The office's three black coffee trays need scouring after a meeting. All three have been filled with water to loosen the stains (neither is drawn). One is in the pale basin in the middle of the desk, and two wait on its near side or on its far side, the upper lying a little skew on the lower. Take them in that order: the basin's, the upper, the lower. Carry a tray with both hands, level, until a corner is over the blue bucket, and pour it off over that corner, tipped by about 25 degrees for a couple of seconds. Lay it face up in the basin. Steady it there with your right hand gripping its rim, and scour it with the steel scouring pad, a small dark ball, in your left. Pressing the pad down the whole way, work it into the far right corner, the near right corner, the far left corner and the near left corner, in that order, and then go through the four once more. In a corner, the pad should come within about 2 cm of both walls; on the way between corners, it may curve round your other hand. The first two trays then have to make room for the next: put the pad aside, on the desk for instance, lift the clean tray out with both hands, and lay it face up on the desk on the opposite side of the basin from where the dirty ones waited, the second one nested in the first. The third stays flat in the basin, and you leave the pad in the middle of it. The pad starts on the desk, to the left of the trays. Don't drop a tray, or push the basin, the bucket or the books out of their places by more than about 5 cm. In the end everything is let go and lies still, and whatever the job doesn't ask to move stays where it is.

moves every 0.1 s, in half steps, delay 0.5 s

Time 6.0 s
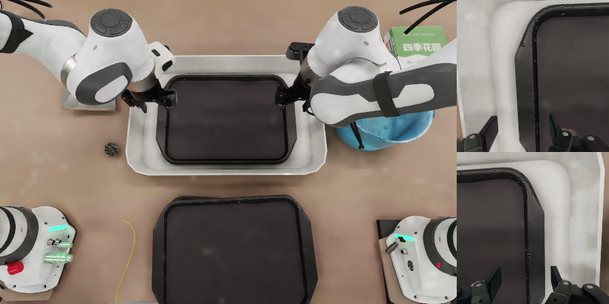C574 R550698338489599498599511502065e620556275 L453697337501600500600499501065e393553274

R502496501
R502496501
hold
hold
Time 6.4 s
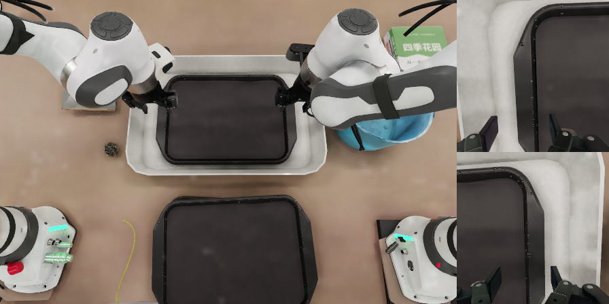C574 R550699338489599498599511502065e620556275 L453698336501600501600499501065e393553273

hold
hold
hold
hold
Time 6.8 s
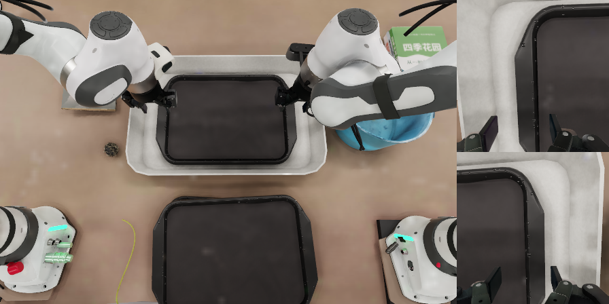C574 R550698338489599498599511502065e620556275 L453698337501600501600499502065e393553274

R502520501 L501520503
R503542504 L504542506
R504560506 L504562506
R500570509 L506574505
R499570511 L507574504
R496560512 L510560503
R493550510 L511548505
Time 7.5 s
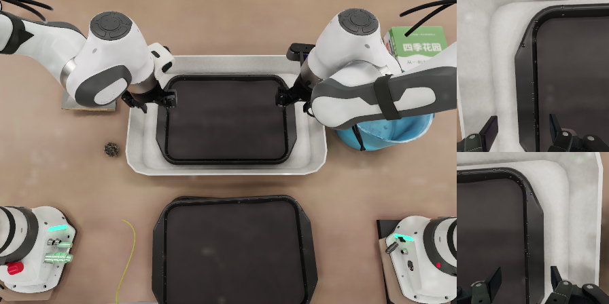C574 R550699337489599499599511502065e620556275 L453698337501600501600499501065e393553274

R490542511 L512538508
R490536511 L513532511
R489532513 L513528511
R491532513 L513530511
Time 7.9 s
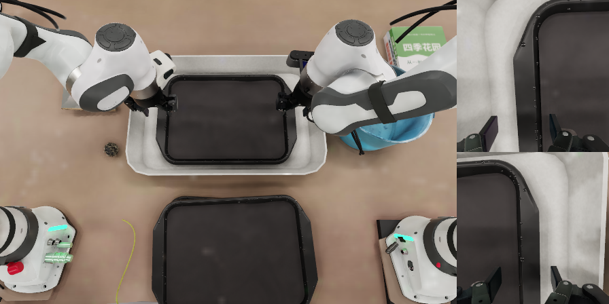C574 R552706337489599499599511502065e618558279 L452706337501600502600499500065e395556279

R491532513 L513530511
R490532515 L513530509
R488528514 L512526508
R488524514 L512520508
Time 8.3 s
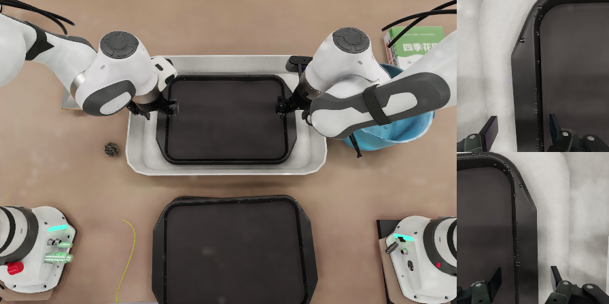C574 R552710337489599499599511502065e617560282 L452710337501600501600499500065e397558282

R488518514500502500495 L511516510497498501495
R490516515500502500495 L511514510497498501495
R490516515500502500494 L511514510497498501492
R490516515 L509512509
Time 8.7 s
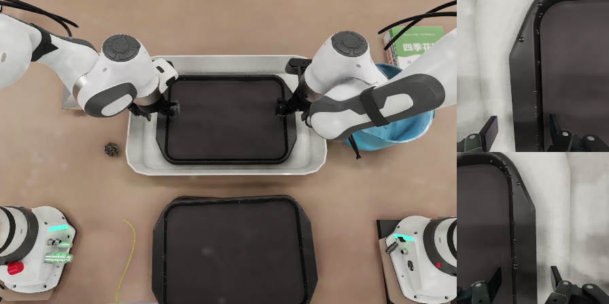C574 R552713337489599499599511502065e616561284 L452713337501600501600499500065e398559284

R491516513500500500495 L504510504497498501494
R494512508 L501506503
R496508504500500500494 L498502499499500502495
L496498498
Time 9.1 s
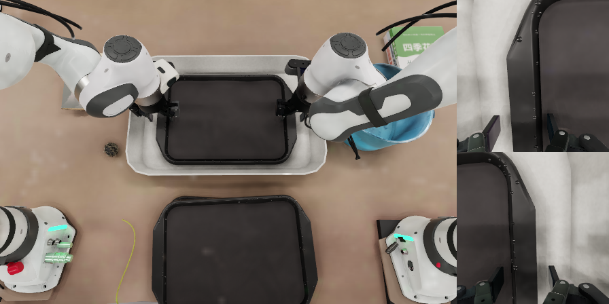C574 R552713337489599499599511502060e616562284 L452714337501600501600499500060e399560285

R500498500500500500460 L496496498499500502460
R501496498500500500460 L495496497500500500460
R503496499500500500460 L496496498500500500460
R501496498500500500462 L498496499500500500460
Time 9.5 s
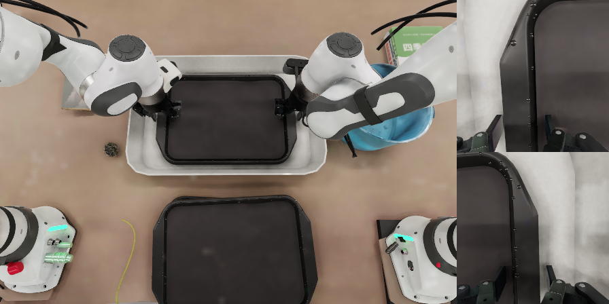C574 R551715338489599499599511501054e614563286 L454716338501600500600499501054e400561287

R500496496500500500465 L497496496500500500460
R500496496500500500465 L497496496500500500460
R500496496500500500465 L497496496
R500496496 L497496496
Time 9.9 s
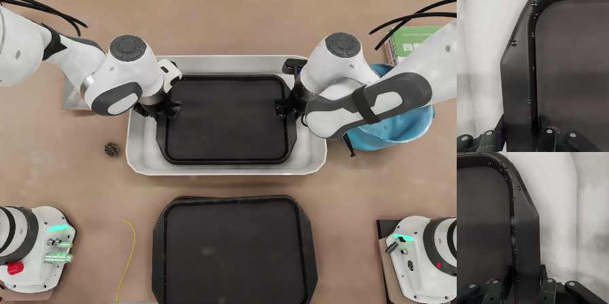C574 R551716339489599499599511501037e614564287 L454716338501600500600499501040e400561287

R500496496 L497496496
R500496496 L497496496
R500496496 L497496496
R500496496 L497496496
R500496496 L499496497
R500496496 L499496497
R501496498
R503496499
R503498499
hold
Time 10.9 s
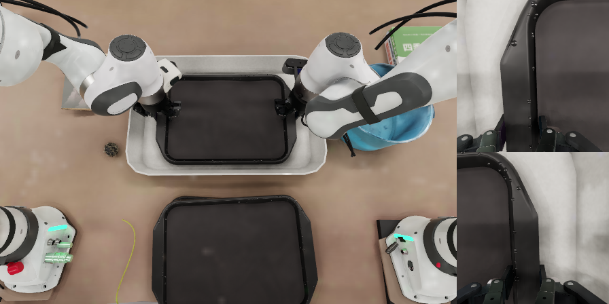C574 R551716339489599499599511501036e614564287 L453716338501600500600499501040e400561287

hold
hold
hold
R500496500 L500496500
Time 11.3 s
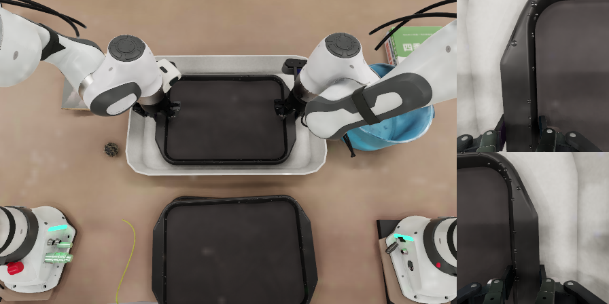C574 R550716339489599499599511501036e614564287 L453716338501600500600499501040e400561287

R500490500 L500490500
R500480500 L500480500
R500472500 L500472500
R499462497 L498462499
R499452497 L499454497
R502442496 L502444496
R502436496 L502436496
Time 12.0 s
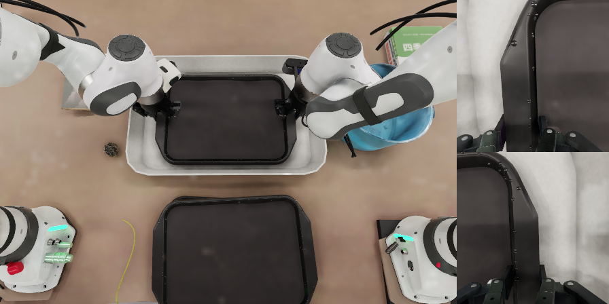C574 R550715339489599499599511501036e614563286 L453715338501600501600499501040e400561286

R504426497 L504428496
R503420495 L503422495
R504412496 L505412494
R506404496496498500490 L506406492
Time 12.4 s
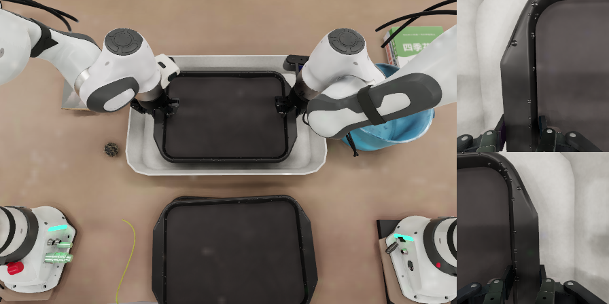C574 R550710339489599500599511501036e616561283 L453710339501600501600499501040e397558283

R512396504496494500490 L514398485498496499490
R516392512497490501490 L519392480499492497490
R531394531497480501490 L538396468501482498490
R546400547497472501490 L555402456501474498490
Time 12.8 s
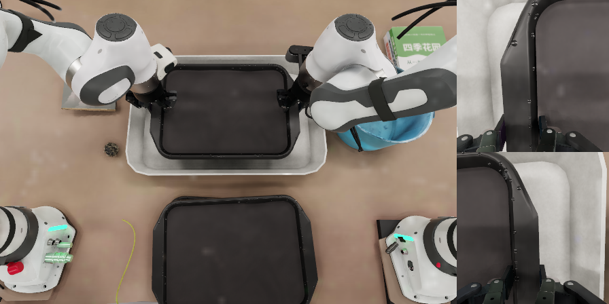C574 R550700339489599500599511501036e619557276 L453700339500600501600500502040e394554276

R554428558496466500490 L571428446500468500490
R559452561496464500490 L579454443498466499490
R553476555494468499490 L574476450498470499490
R549492553494468499490 L577490453496470498490
